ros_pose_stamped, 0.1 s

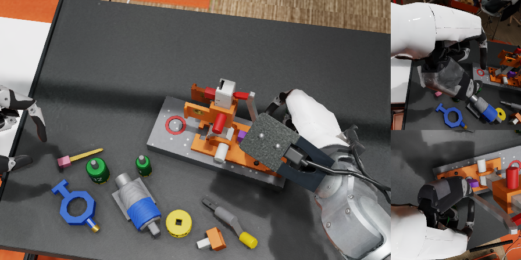R 396 -82 124, 16 60 -79, 97 -23 2, 7, tips 10 92 180, 0 115 179, -11 82 116, -28 85 117, -46 87 119. L 279 189 220, -14 -74 -65, -89 38 -24, 23, tips 6 -84 183, -4 -124 180, -16 -84 118, -33 -83 117, -51 -87 118. Camera 93 -33 765, 40 6 -91, 14 -99 0
right_pose: {position: {x: 0.3963, y: -0.0824, z: 0.1237}, orientation: {x: -0.738, y: -0.591, z: -0.263, w: 0.193}}
right_gripper: {position: 0.0071}
right_thumb: {thumb_x: 0.0103, thumb_y: 0.0917, thumb_z: 0.1798}
right_index: {index_x: -0.0001, index_y: 0.1147, index_z: 0.1786}
right_middle: {middle_x: -0.0107, middle_y: 0.0822, middle_z: 0.1162}
right_ring: {ring_x: -0.0281, ring_y: 0.0846, ring_z: 0.1169}
right_little: {little_x: -0.0460, little_y: 0.0869, little_z: 0.1188}
left_pose: {position: {x: 0.2792, y: 0.1891, z: 0.2197}, orientation: {x: 0.459, y: -0.785, z: 0.312, w: 0.275}}
left_gripper: {position: 0.0233}
left_thumb: {thumb_x: 0.0059, thumb_y: -0.0835, thumb_z: 0.1829}
left_index: {index_x: -0.0041, index_y: -0.1243, index_z: 0.1799}
left_middle: {middle_x: -0.0157, middle_y: -0.0836, middle_z: 0.1181}
left_ring: {ring_x: -0.0330, ring_y: -0.0831, ring_z: 0.1166}
left_little: {little_x: -0.0508, little_y: -0.0867, little_z: 0.1177}

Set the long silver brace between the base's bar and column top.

right_pose: {position: {x: 0.3988, y: -0.0824, z: 0.1217}, orientation: {x: -0.743, y: -0.588, z: -0.248, w: 0.203}}
right_gripper: {position: 0.0000}
right_thumb: {thumb_x: 0.0104, thumb_y: 0.0912, thumb_z: 0.1801}
left_pose: {position: {x: 0.2794, y: 0.1891, z: 0.2199}, orientation: {x: 0.459, y: -0.785, z: 0.312, w: 0.275}}
left_gripper: {position: 0.0280}
left_thumb: {thumb_x: 0.0059, thumb_y: -0.0842, thumb_z: 0.1827}
left_index: {index_x: -0.0041, index_y: -0.1237, index_z: 0.1797}
left_middle: {middle_x: -0.0156, middle_y: -0.0836, middle_z: 0.1179}
